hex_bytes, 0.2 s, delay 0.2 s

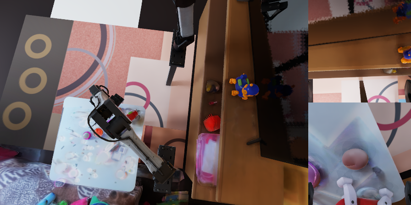R -240 1014 137, 13 99 -8, 59 -1 81, 98. L 408 499 433, 45 89 -9, -14 -3 -99, 98. Camera 1091, 0 99 17, 100 0 0

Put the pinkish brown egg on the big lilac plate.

7FF7FD80580480480B002800800800800800800000
